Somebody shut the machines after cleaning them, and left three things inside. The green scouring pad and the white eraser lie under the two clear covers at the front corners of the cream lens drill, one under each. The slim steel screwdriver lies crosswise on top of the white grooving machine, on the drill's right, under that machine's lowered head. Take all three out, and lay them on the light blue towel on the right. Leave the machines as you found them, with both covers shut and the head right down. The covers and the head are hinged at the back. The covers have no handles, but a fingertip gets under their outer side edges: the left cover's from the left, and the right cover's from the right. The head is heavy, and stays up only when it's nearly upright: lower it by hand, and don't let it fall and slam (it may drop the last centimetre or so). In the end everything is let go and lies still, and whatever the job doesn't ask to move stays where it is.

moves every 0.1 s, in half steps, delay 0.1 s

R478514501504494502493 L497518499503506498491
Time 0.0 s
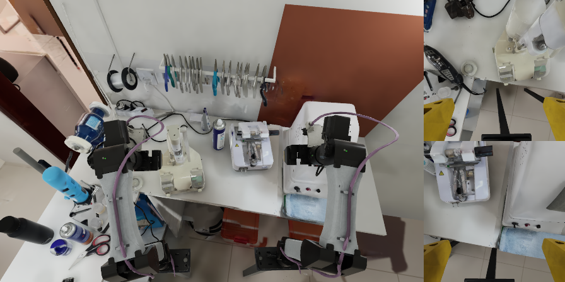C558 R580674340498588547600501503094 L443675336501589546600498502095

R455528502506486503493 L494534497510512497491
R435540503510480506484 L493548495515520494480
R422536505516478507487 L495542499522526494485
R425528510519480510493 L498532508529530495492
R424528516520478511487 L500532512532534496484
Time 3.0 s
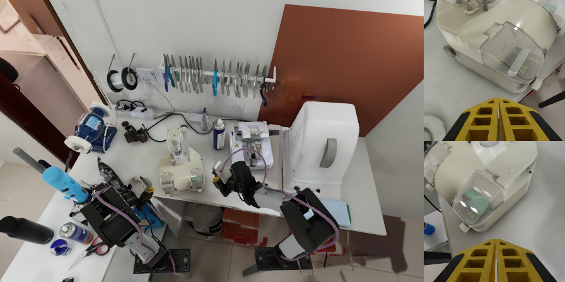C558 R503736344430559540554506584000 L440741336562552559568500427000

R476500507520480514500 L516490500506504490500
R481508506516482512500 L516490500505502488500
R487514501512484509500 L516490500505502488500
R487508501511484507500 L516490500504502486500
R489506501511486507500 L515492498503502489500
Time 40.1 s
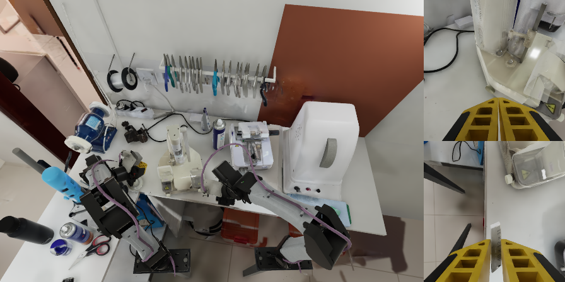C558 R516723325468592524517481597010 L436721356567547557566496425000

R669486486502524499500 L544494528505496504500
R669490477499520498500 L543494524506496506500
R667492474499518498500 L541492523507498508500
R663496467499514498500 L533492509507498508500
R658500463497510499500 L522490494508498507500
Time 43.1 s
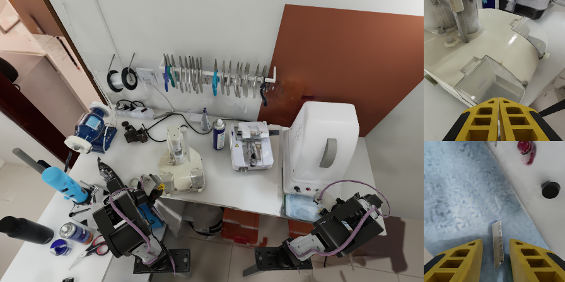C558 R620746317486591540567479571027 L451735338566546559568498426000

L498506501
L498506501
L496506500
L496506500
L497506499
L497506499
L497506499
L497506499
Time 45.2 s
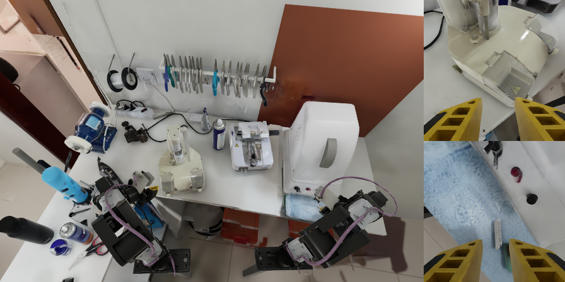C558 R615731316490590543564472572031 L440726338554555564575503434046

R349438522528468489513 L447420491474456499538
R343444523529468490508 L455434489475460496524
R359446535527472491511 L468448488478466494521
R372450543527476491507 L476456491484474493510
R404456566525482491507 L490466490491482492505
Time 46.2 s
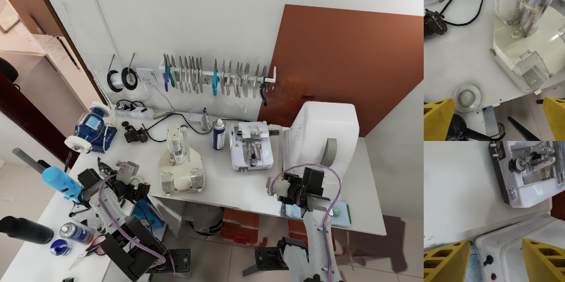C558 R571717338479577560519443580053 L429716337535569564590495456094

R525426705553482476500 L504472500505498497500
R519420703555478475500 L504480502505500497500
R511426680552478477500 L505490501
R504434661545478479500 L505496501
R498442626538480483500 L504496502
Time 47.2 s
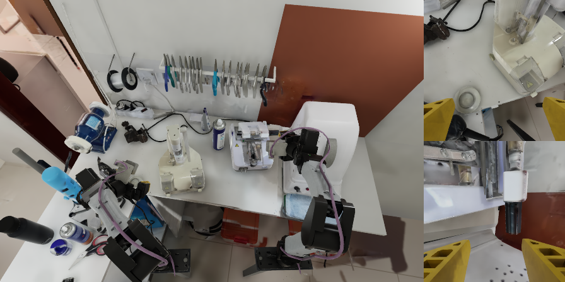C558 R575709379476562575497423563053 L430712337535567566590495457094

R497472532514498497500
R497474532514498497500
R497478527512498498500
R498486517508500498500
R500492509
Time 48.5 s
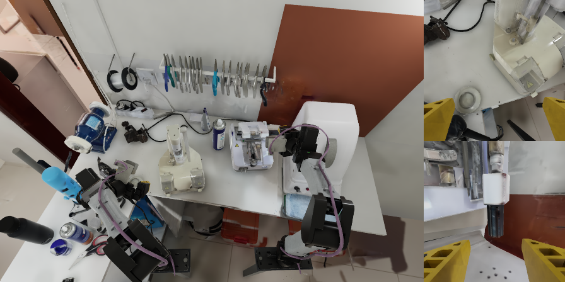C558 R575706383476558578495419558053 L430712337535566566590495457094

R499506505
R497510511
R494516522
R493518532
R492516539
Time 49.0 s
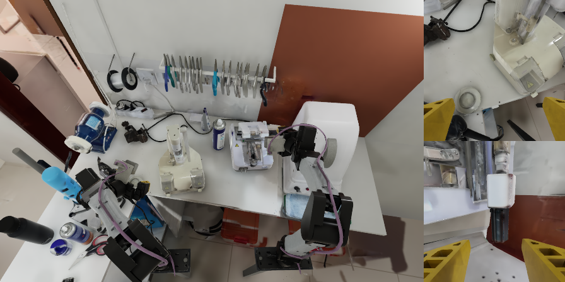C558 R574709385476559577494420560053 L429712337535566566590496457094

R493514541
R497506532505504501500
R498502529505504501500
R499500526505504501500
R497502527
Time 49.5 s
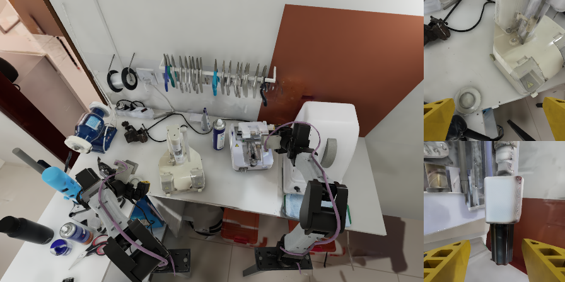C558 R572713391477559577494420560053 L429712337535566566590496457094

R498502520
R498502517
R500500516
R499500519
R499500514
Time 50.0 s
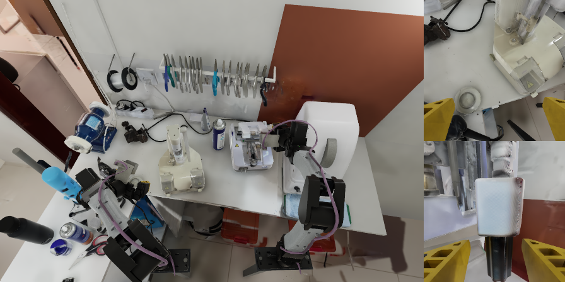C558 R572715394477559578494420559053 L429712337535566566590496457094

R498500513
R498500513
R500498512
R500498509
R500498504
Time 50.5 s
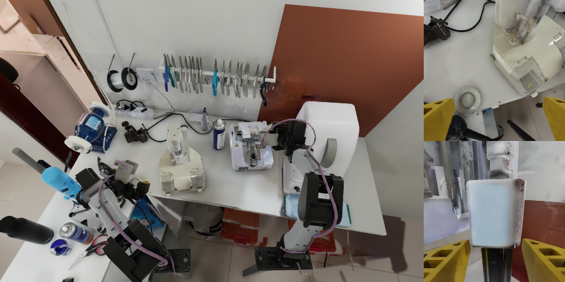C558 R571715396477559578494419559053 L429712337535566566590496457094

R500496504
R500496504
R499498503
hold
hold
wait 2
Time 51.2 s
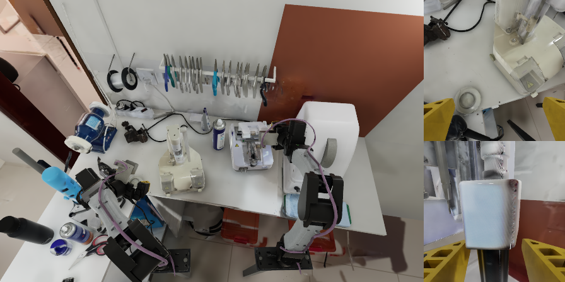C558 R571715396477558578495419558053 L429712337535566566590496457094

R500500500498500501488
R500500500498500501488
R500496504500500500477
R500492504498500501484
R498482517498500501491
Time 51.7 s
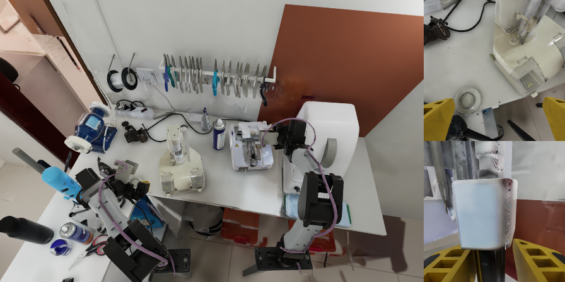C558 R571715396477558578496419559027 L429712337535566566590496457094

R497466532
R497454543
R496440553509500500500
R496432565513500499500
R496426569518500499500
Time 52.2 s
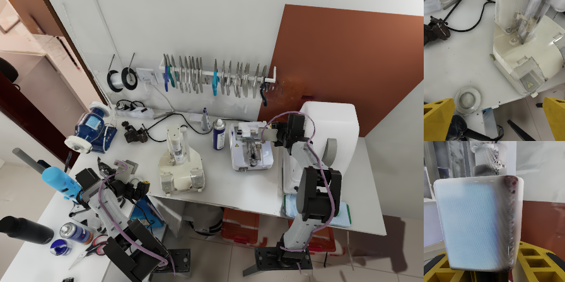C558 R571715401477564573496424565026 L429712337535566566590496457094

R498434557520500498500
R497444550518500499500
R498454545513500499500
R497456548513500499500
R498460538513502499500
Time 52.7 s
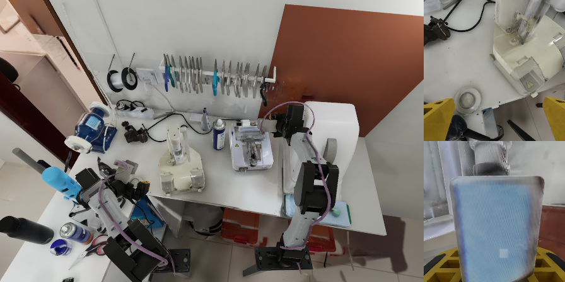C558 R570710410477562575495422563026 L429712337535566566590496457094

R498466529512502500500
R499470526510500501500
R499470531510500501500
R498472529509500500500
R499474526509500500500
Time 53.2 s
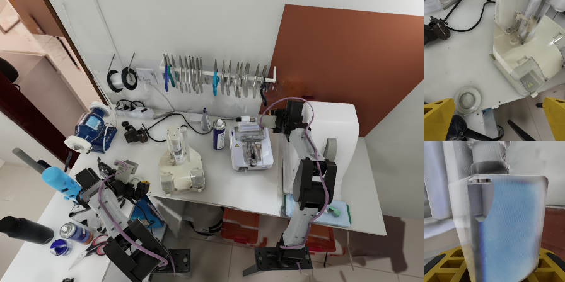C558 R570709413477561576495421562026 L429712337535566566590496457094

R498476524509500500500
R499476519509500500500
R499478514507500500500
R500478512507500500500
R500478512507500500500
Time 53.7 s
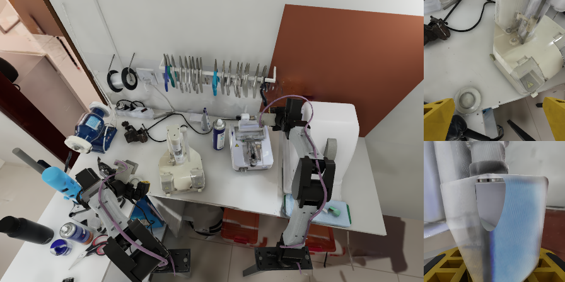C558 R570708415477561576495421562026 L429712337535567566590496457094

R499478510507500500500
R499478510507500500500
R499478510507500500500
R498480508507500500500
R500480507507500500500
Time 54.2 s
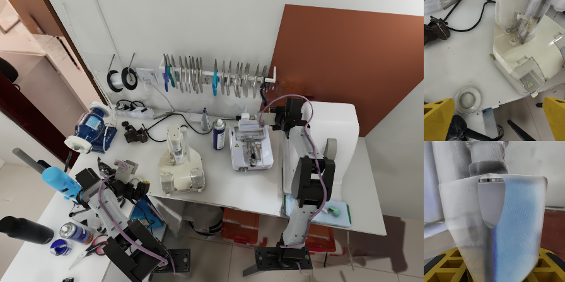C558 R570708416477561576495421561026 L429712337535567566590496457094

R499482505507500500500
R499482505507500500500
R499482505507500500500
R499482505506500499500
R499482505506500499500
R499484505506500499500
R500484504507498500500
R499484503
R498484508
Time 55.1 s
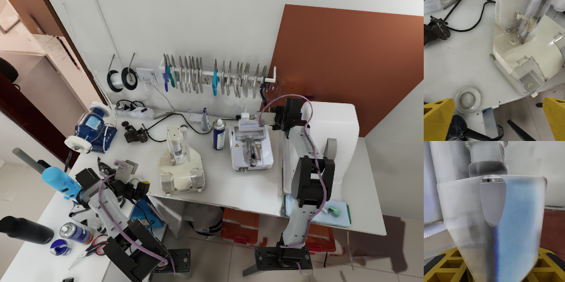C558 R570708416478560577496421561026 L429712337535567566590496457094

R498486513
R498486517
R499486522
R497486523
R497488518
R498490513
R500490507
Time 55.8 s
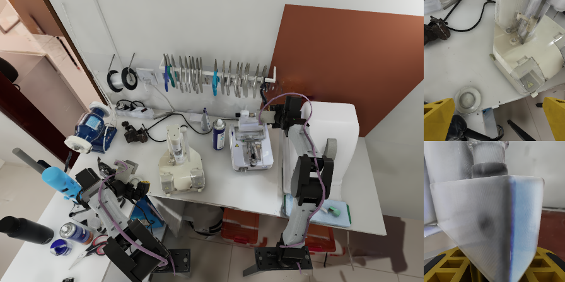C558 R570707419478559578495420560026 L429712337535567566590496457094

R499490505
R499490505
R499490505
R499492505
R499492503
R499492503
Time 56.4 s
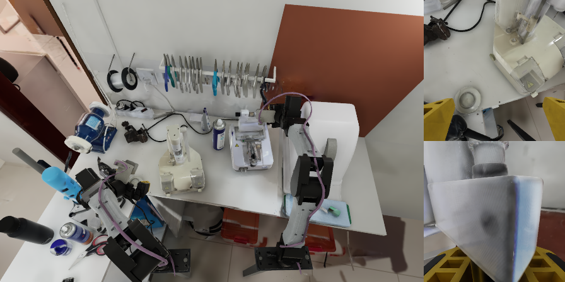C558 R570707419478559578495420560026 L429712337535567566590496457094

R498492501
R498492501500500500540
R498492501500500500540
R500510493496500500521
R501528486489502501500
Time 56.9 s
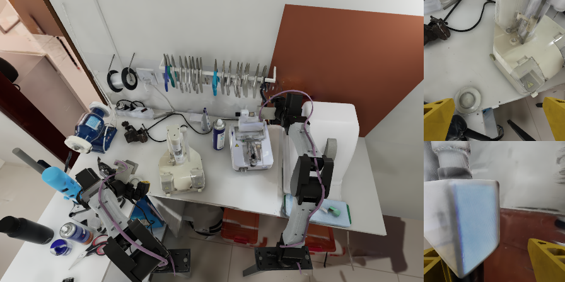C558 R569703421477555580495417555065 L429712337535567566590496457094

R501528486489502501500
R501528486489502501500
R502526480489502501500
R504524475491502500500
R507518464490502499500
R511514455489500497500
R517508444487500498500
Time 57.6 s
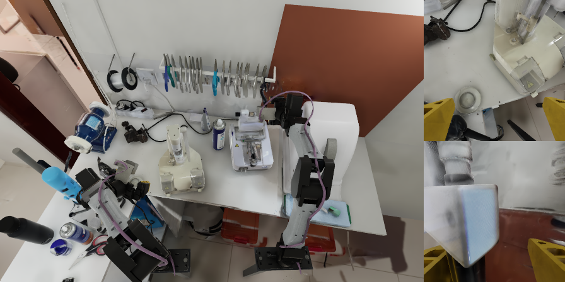C558 R569701419476554581496416555065 L429712337535567566590496457094

R520504438487500498500
R522498434487500498500
R528496431486502496500
R522506425481502495500
R512520417474502494500
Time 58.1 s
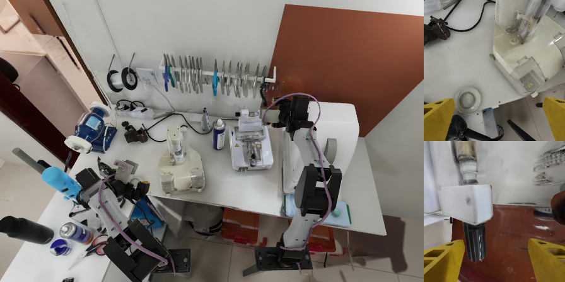C558 R570692410476551582497415552065 L429712337535567566590496457094

R497554405457500493500
R486582395445500492500
R487592408445500492500
R480604405438500489500
R473608405434500489500
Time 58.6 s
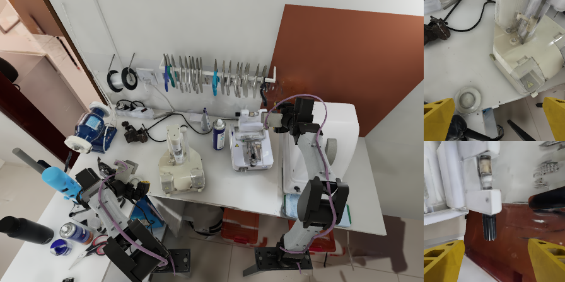C558 R567691398475561575497422563065 L429712337535567566590496457094

R472614415429502488483
R477610428429502488483
R485604449433504488476
R491614459433504488485
R495618459436504488492
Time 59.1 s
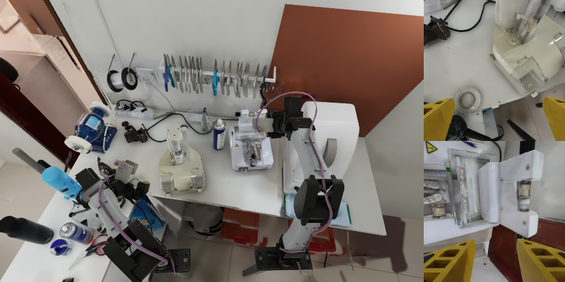C558 R560699393475578557494440580035 L429712337535567566590496457094

R502602455446504490500
R504586454452504488489
R506576458456502488489
R504572463459502489494
R503578461459500489500
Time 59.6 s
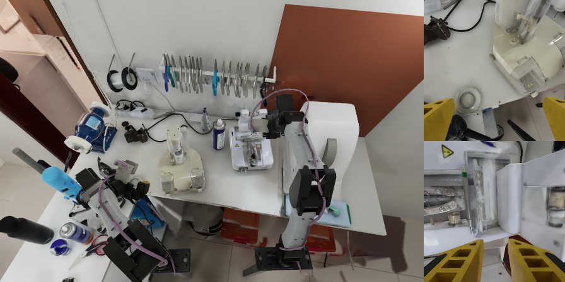C558 R557706392476585546495451587025 L429712337535567566590496457094

R507576459459500489500
R505574460462500490495
R503572461462500490495
R505570460464500489500
R508566461466500489500
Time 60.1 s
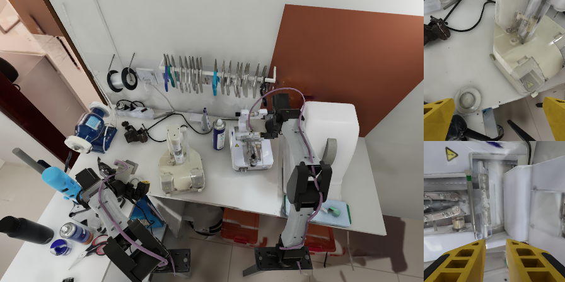C558 R556709392477588541495457590020 L429712337535567566590496457094

R511562459468500488500
R514558460469500490500
R512558461471500489500
R513556463471500489500
R511552464473498490500
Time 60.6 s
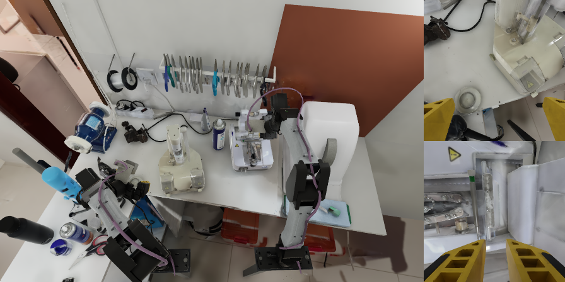C558 R556712391478591536495462592020 L429712337535567566590496457094

R507536468478498494500
R504516475486498496500
R502504483492498498500
R500498493
hold
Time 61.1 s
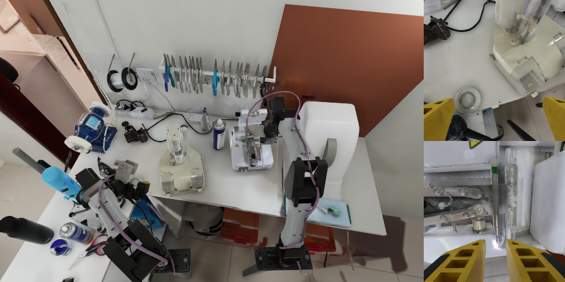C558 R557717387481594527494471596020 L429712337535567566590496457094

hold
hold
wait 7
R496510505
R493518508503498501500
R491532512
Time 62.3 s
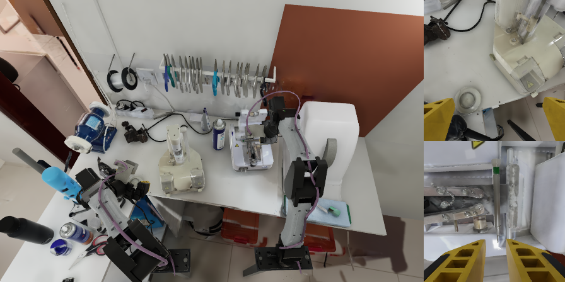C558 R557717387481594527493471595020 L429712337535567566590496457094

R491540512
R492544509498498501500
R493540508
R495532507
R494528506
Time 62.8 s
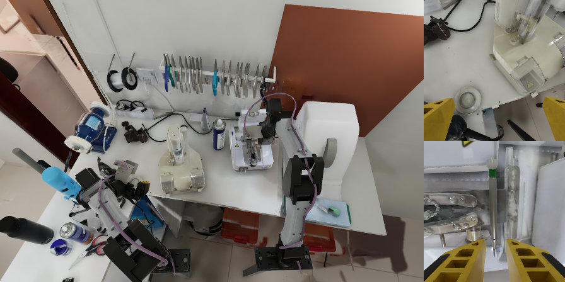C558 R556723390481594528492471595020 L429712337535567566590496457094

R496522500
R496526500
R495528499
R496526498
R496524498
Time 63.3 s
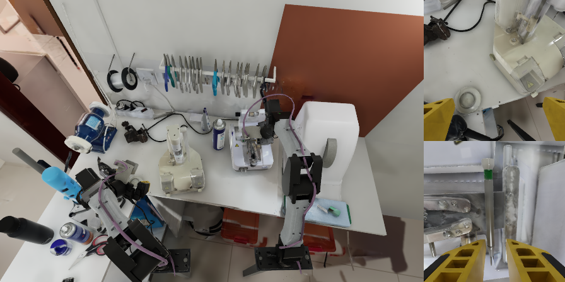C558 R555725391481594528492470595020 L429712337535567566590496457094

R496522498
R498518497
R498516497
R499516494498500501495
R499514494498500501495
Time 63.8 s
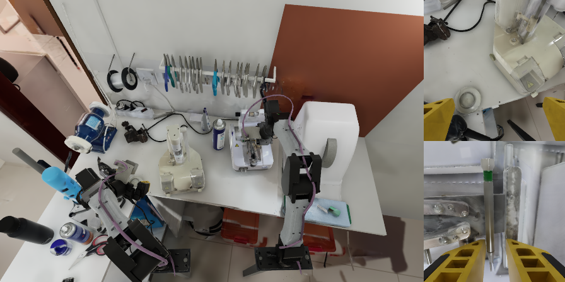C558 R555726391481594528491470595018 L429712337535567566590496457094

R499514494498500501494
R500508496498500501494
R499502498500500500495
R500500500500500500495
R499500498500500500495
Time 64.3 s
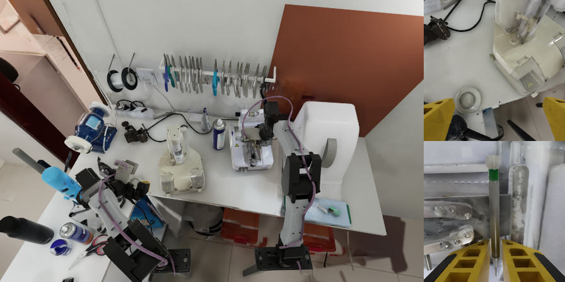C558 R555728391481594528491470595008 L429712337535567566590496457094

R499500498500500500495
R499500498500500500495
R499500498500500500495
R499500498500500500507
hold
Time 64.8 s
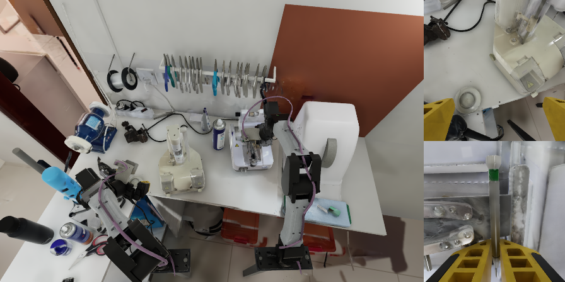C558 R555728391481594528491470595007 L429712337535567566590496457094

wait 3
R499488494
R500476488
R502458476
R505442465
R518426427500510500500
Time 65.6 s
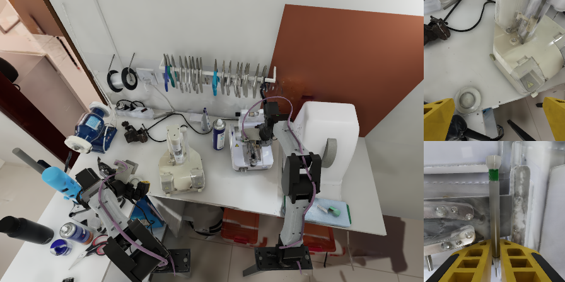C558 R555727389481595526491472596007 L429712337535567566590496457094

R533418396503520501500
R549426373504528500500
R564436374507534500500
R582464382506538499500
R594486391508540498500
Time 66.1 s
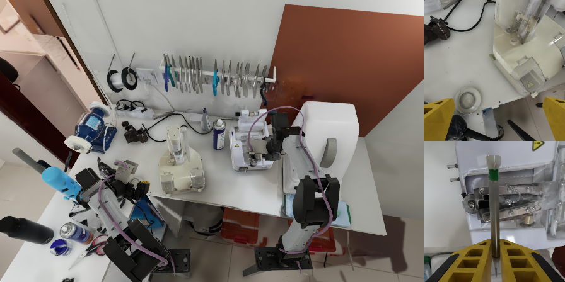C558 R561718362483595526503474596007 L429712337535567566590496457094

R602502396507538496500
R601508399509536495500
R603510402509534495500
R600512401509530495500
R598516401509528495500
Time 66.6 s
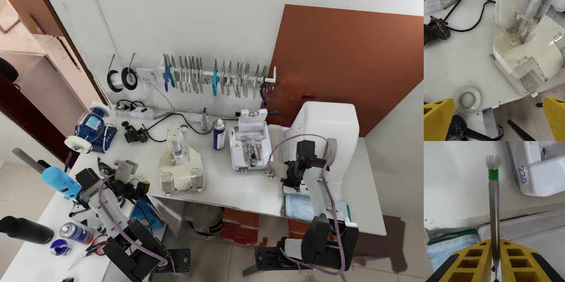C558 R580723337491595529528474593007 L429712337535567566590496457094

R593518401509524495500
R579524416508516498500
R570528433508510498500
R555536459508502498500
R546538476508496498500
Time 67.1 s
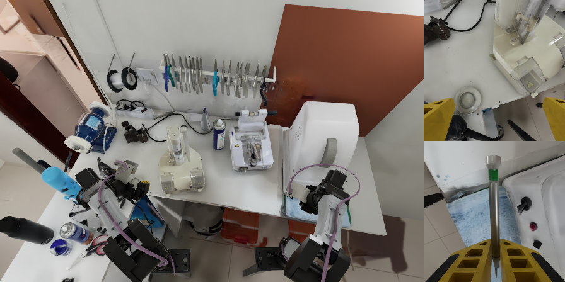C558 R597732318496595530545474586007 L429712337535567566590496457094

R539536496509492495500
R539538503509492495500
R535536510509494495500
R535532510509496495500
R532526512509496495500
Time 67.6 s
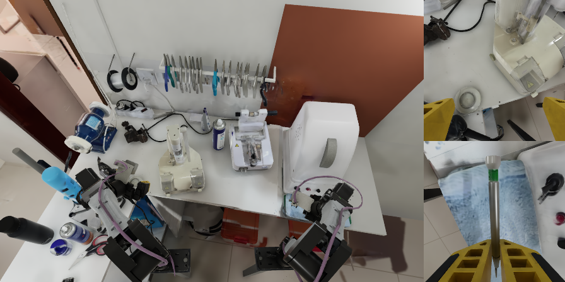C558 R602742315495595531543474587007 L429712337535567566590496457094

R530522513509498495500
R527514510509498495500
R524510509507498496500
R518502508505498497500
R514498508
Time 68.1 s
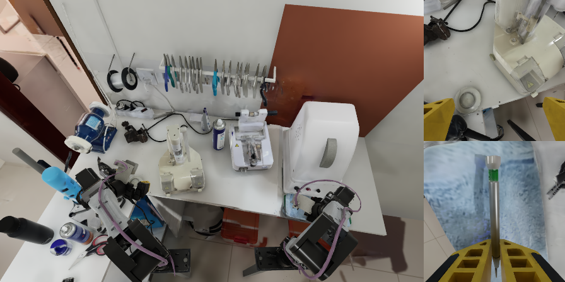C558 R605747316497595532541472587007 L429712337535567566590496457094

R510494506
R509492504
R508492502504502500517
R508492502503502501517
R506494503503500501511
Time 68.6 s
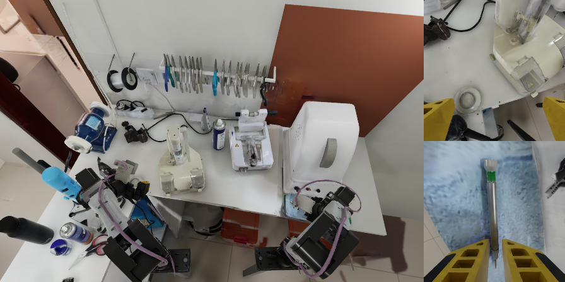C558 R606747316497594534541470586023 L429712337535567566590496457094

R505494501
R504494502
R504494502
R504494502
hold
